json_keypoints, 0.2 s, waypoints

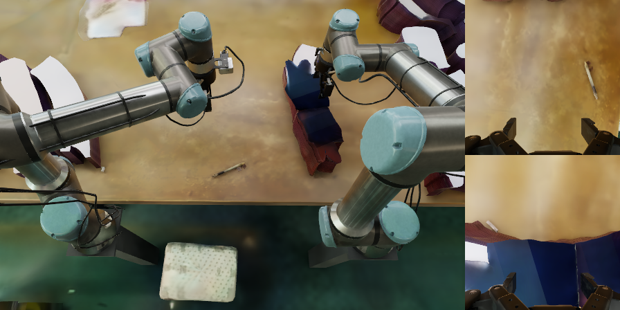R 508 -317 151, 0 0 -100, -99 -11 0, 87. L 393 81 242, 0 0 -100, -99 -12 0, 88. Camera -194 -20 1095, 41 2 -91, 1 -100 -1
{"right": {"points": [508.5, -317.2, 270.9, 561.6, -310.9, 150.9, 455.0, -322.3, 151.0]}, "left": {"points": [392.3, 81.8, 361.9, 339.3, 75.0, 241.7, 446.1, 87.9, 242.1]}}

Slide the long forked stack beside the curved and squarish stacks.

{"right": {"points": [497.2, -201.0, 258.0, 550.1, -193.2, 138.0, 444.0, -208.1, 138.1]}, "left": {"points": [392.4, 81.9, 362.2, 339.4, 75.1, 242.0, 446.2, 88.2, 242.4]}}
